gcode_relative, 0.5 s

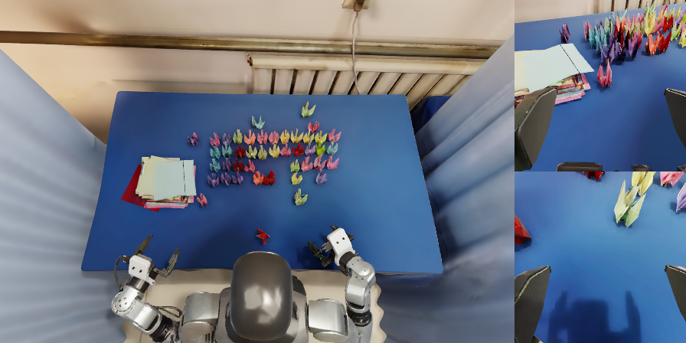R 209 -176 129, 64 48 -60, 57 -82 -5, 82. L 150 284 182, 90 -33 -27, -34 -94 2, 82. Camera 64 28 1048, 35 0 -94, 5 -100 2

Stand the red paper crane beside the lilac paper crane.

T1 G91 G1 X-26.2 Y83.8 Z-46.8 A-1.6 B-1.1 C12.3 S81.8
